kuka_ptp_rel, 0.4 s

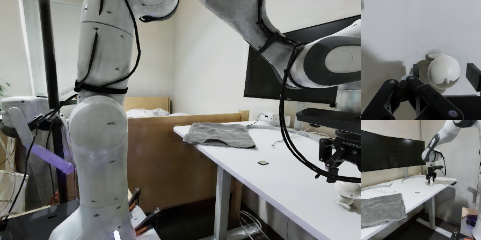R joints -8 8 -30 -122 6 130 -17, 446 -345 42, 0 -1 -100, 39 92 -1, 66. Camera -61 -440 261, 53 82 -19, 84 -54 1

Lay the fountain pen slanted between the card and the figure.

PTP_REL {A1 0.94, A2 -3.75, A3 -0.17, A4 3.70, A5 -2.02, A6 -5.51, A7 2.54}
GRIP(66.9)
